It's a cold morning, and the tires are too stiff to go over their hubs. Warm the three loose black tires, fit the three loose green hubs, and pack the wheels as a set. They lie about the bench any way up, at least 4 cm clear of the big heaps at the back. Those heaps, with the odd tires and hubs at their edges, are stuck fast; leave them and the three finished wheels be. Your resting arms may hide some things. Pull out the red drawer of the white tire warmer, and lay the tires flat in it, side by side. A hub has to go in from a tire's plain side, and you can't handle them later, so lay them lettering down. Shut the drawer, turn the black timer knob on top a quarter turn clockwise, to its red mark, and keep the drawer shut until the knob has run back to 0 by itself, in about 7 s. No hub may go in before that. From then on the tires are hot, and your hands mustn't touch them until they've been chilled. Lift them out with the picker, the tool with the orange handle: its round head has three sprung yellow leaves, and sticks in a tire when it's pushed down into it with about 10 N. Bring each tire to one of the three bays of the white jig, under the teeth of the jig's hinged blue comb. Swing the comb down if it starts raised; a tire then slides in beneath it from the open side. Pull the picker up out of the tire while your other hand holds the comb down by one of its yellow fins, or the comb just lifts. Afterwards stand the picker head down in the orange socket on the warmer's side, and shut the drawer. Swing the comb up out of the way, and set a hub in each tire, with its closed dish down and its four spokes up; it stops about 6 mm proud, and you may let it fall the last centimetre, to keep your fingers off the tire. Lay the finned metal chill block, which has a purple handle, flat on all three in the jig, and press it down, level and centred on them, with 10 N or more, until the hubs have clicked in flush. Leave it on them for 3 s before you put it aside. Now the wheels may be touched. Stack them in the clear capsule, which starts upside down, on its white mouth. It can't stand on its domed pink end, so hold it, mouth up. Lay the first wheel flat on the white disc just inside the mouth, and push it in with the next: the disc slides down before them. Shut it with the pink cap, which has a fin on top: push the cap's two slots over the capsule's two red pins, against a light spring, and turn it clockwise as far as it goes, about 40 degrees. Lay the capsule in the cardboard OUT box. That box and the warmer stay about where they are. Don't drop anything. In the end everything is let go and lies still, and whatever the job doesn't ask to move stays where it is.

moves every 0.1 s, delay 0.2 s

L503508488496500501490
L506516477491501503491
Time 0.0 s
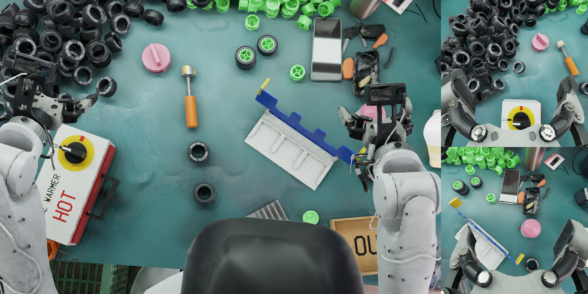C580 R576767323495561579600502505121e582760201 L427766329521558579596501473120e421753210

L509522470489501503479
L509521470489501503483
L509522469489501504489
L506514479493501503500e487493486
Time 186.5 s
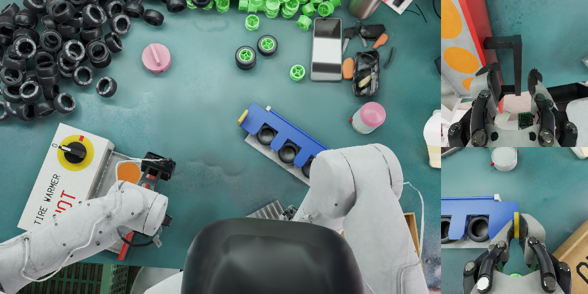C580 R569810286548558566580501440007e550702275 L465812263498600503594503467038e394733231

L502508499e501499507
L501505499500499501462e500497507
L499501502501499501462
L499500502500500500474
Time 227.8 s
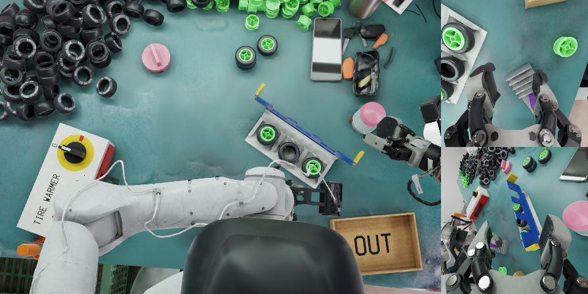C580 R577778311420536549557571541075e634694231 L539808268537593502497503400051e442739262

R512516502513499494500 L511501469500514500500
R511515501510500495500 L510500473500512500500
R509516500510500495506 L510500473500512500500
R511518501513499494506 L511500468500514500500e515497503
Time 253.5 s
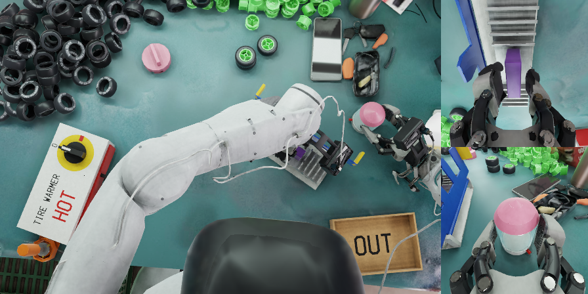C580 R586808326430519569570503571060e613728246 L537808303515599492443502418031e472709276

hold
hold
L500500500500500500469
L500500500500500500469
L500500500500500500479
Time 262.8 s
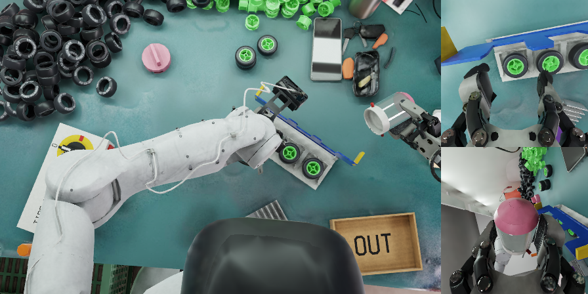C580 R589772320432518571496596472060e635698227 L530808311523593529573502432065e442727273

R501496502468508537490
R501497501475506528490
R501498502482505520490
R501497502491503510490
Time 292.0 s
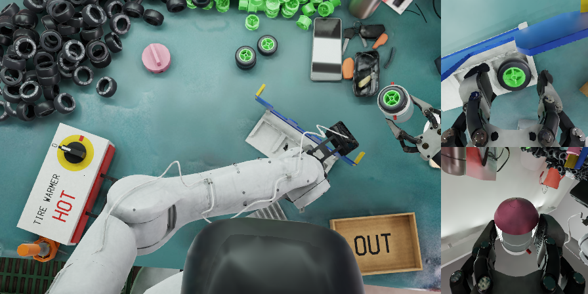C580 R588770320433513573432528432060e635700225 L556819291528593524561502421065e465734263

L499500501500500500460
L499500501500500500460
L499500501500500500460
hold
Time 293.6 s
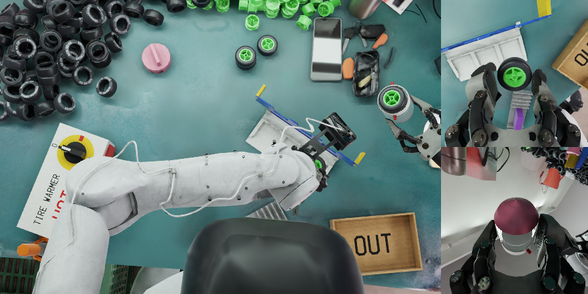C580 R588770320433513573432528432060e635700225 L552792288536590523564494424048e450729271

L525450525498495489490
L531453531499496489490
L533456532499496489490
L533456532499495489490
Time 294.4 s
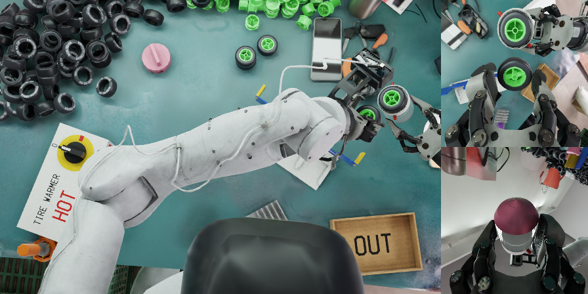C580 R588770320433513573432528432060e635700225 L573751308560575527567470432048e459722274

hold
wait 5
L511500511
L521499521
L524497526
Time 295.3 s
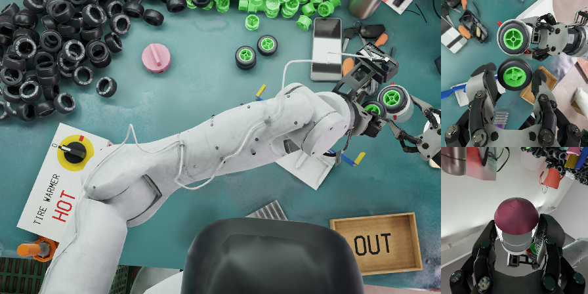C580 R588770320433513573432528432060e635700225 L574750309561575526567470432048e462720274

L517498520
L509503510
L505508504
L504510500
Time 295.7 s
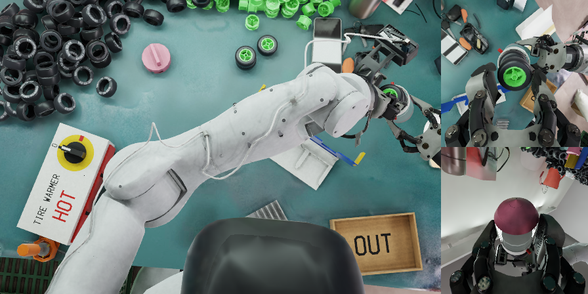C580 R588770320433513573432528432060e635700225 L582749316561575526567470432048e470715274

L502512497
L503513497
L504513498e501499500
L504513499e501497501
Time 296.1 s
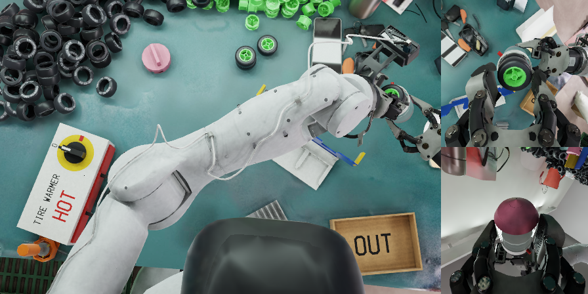C580 R588770320433513573432528432060e635700225 L584752317561574527567469432048e472716273

L502511500
R498497501 L502510499
R499497501 L501507499
R500498501 L500504499
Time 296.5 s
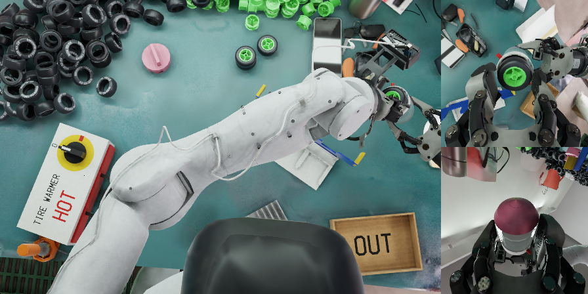C580 R588771320433514573432528432060e635700225 L585756317561574527567470432048e473715273

L499499500
L498494501
L498494501
L499497501
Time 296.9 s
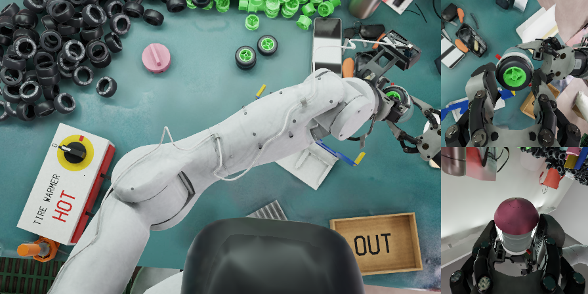C580 R588770320433513573432528432060e635700225 L585756317561575527567470432048e473715273

R501503500
R501503500
R501502500
R501502499
R501502499
R501502499
R501502499
R501502499
R501502499
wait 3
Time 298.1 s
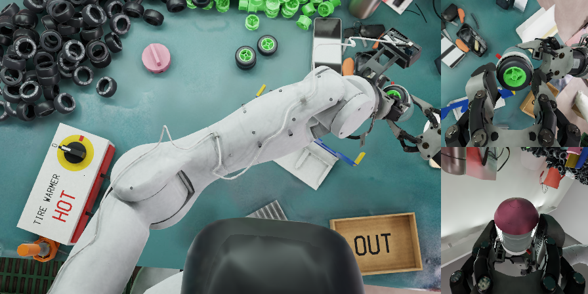C580 R588770320433513573432528432060e635700225 L585755317561575527567469432048e473714273

hold
L500500500499500499518
L500500500499500499518
L500501500500499500516
hold
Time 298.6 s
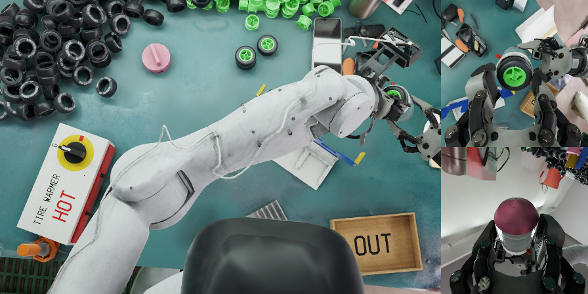C580 R588770320433513573432528432060e635700225 L585755317561574526567469432055e473714273

hold
hold
hold
L491485500
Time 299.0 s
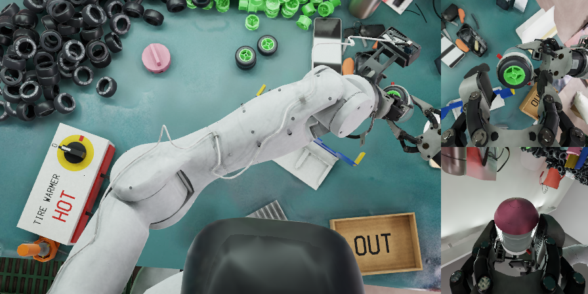C580 R588770320433513573432528432060e635700225 L585755317561574527567469433065e473714274

L482469501
L472479508500496501500
L468499511499493502500
L466513511498491503500
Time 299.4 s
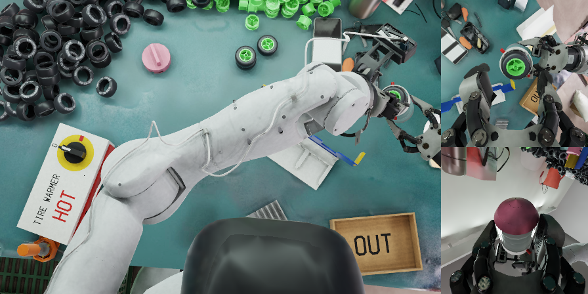C580 R588770320433513573432528432060e635700225 L580749317560575527568469434065e469714275

L466515511498491503495
L467516510498492503495
L466517510498491504500
L480511506499495502500
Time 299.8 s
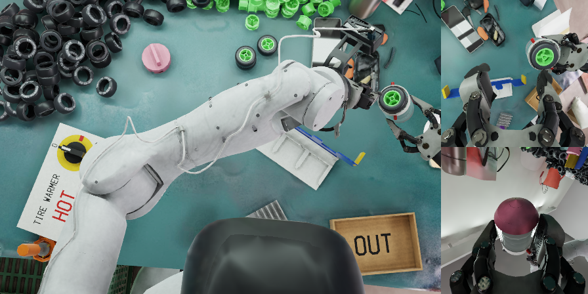C580 R588770320433513573432528432060e635700225 L568752322554578532577470443062e460716277

L480510506499495502500
L473513508499493503500
L466517511498491503500
L480511505499495502500
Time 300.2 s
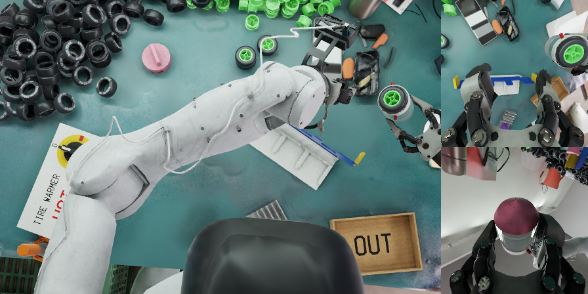C580 R588770320433513573432528432060e635700225 L560756325549580535582472450061e455719277

L480510506499495502495
L473512508499493503495
L465517512498491503500e486512493
L479511506498495502500e494511493
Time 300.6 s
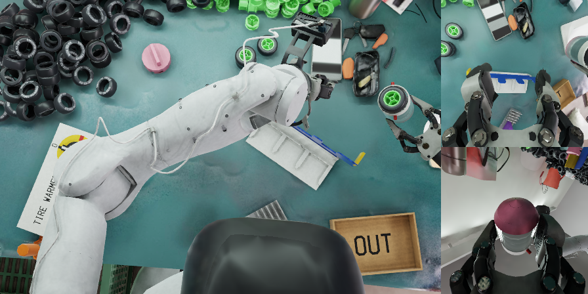C580 R588770320433513573432528432060e635700225 L549762330542582539588475460058e449721276

L480511504498494501500
L474513508499492502500
L466517511498491503500
L479510507499495502500
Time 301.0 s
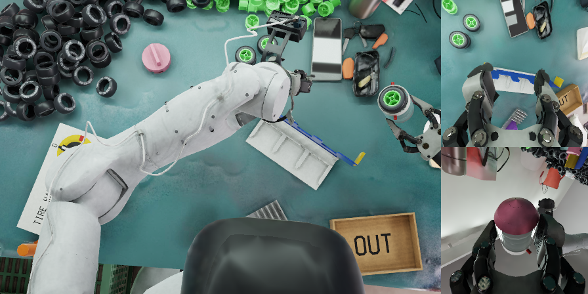C580 R588770320433513573432528432060e635700225 L539767333535584541592477469056e445724274

L479509507499494502494
L473512508498492502494e494509493
L465516511498491503500e492511492
L480511505498495501500
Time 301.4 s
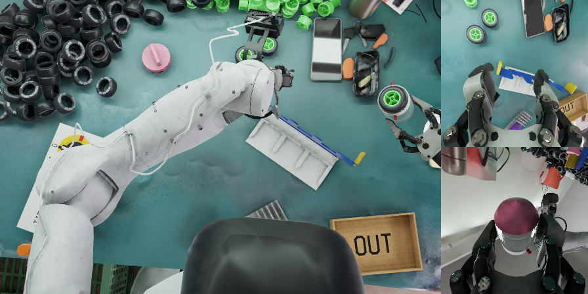C580 R588770320433513573432528432060e635700225 L530771337528586543596480478053e441726273

L479511506498494502500
L473513509498492503500
L464517512498490504500
L478511507499494502500
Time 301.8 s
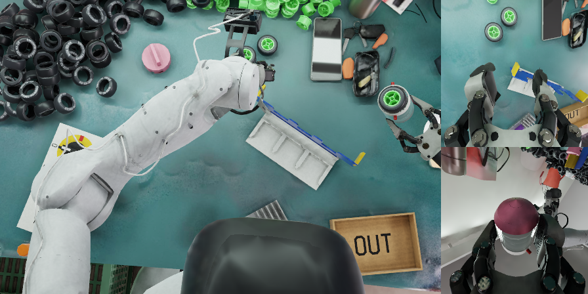C580 R588770320433513573432528432060e635700225 L520776341521587544598482488051e438728271

L478511507499495502494e498508493
L472513509498493502494e498509493
L467518509497490502500
L479511506499494502500
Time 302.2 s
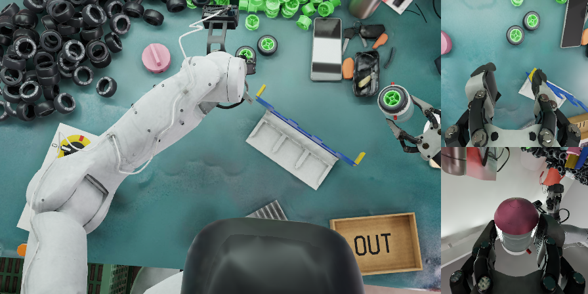C580 R588770320433513573432528432060e635700225 L510781345514589544599486497048e436730270

L478511506499494502500
L473513508498493502500
L464517511498490503500
L477510507499494502500e502506495
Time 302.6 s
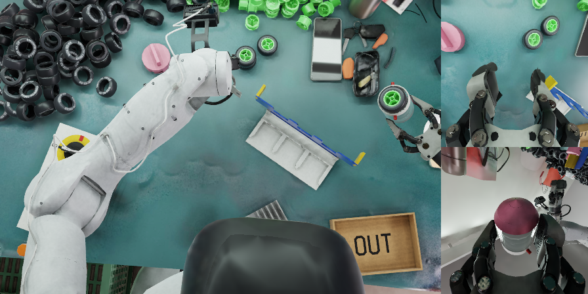C580 R588770320433513573432528432060e635700225 L501786348507590543599489507046e435731268

L478510506499494502495e504507495
L476514506497492502495
L467518509497491503500
L479510507499495502500
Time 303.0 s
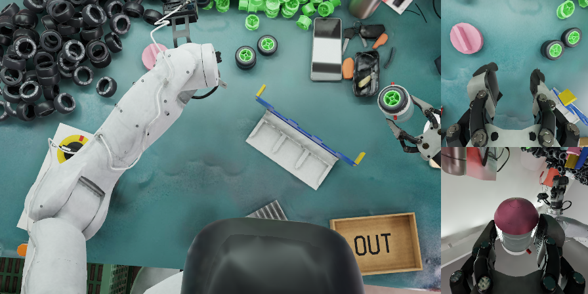C580 R588770320433513573432528432060e635700225 L491791352499591542598493517043e435733267

L480508508499494502500
L473511509499492502500e507503499
L469513510499491502500e508504498
L482512504498494501500
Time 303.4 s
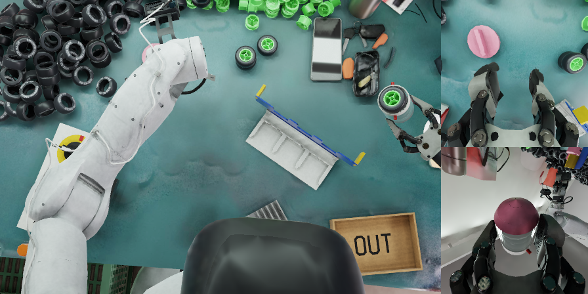C580 R588770320433513573432528432060e635700225 L481796356492591541596497526041e435733267

L485510504498496501494
L485507505499496501494
L484505506499496501500
L488505505499497501500
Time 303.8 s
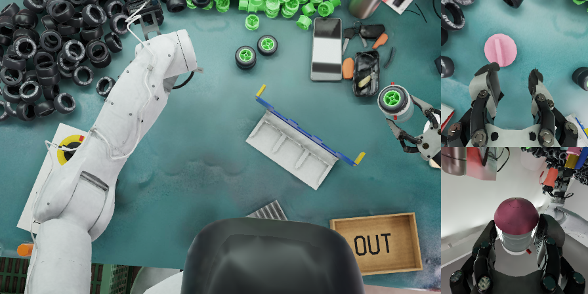C580 R588770320433513573432528432060e635700225 L472800359486592538594500534038e438733267

L491503504500497501500e509502500
L494502503e509503498
L497505500499498499500
L494505500499498500500
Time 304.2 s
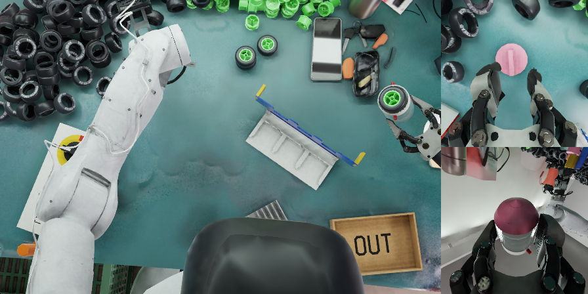C580 R588770320433513573432528432060e635700225 L467802361483591538592502538036e439733268

L493504502499498500500
L494502503
L497500502500499500500
Le506501500
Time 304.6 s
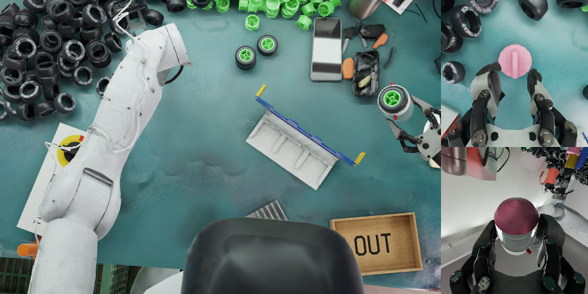C580 R588770320433513573432528432060e635700225 L465804361482592536591502541036e441733267

Le506501499
L503502499
hold
hold
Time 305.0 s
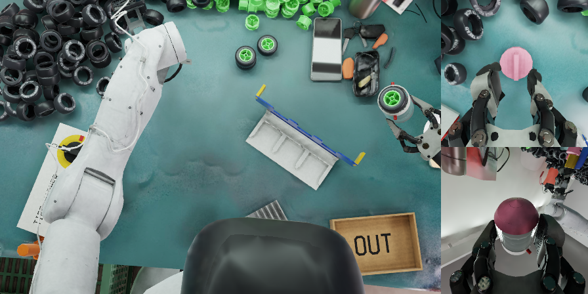C580 R588770320433513573432528432060e635700225 L464803362481591536591502541036e442734267

hold
hold
L500504500
L500508501
L500510500
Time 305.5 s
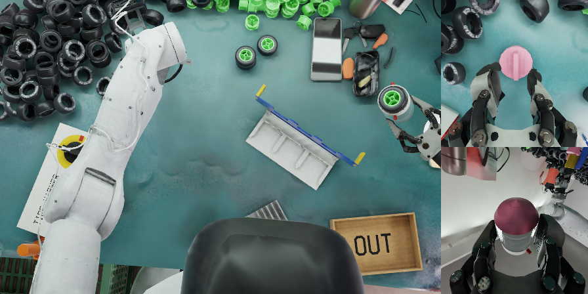C580 R588770320433513573432528432060e635700225 L464804362481591536591502541036e442734267

L501510500
L501509501
L501509500
L500509501
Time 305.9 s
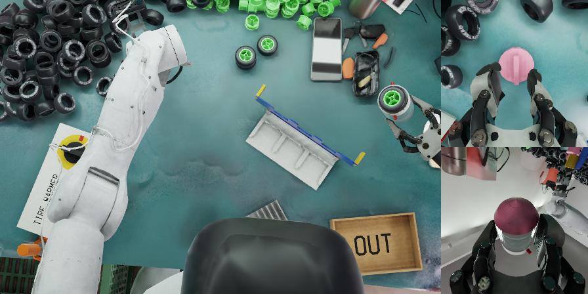C580 R588770320433513573432528432060e635700225 L464808362481591536591503541036e444734267

L500509501
L501509501
L501507500
L501506500
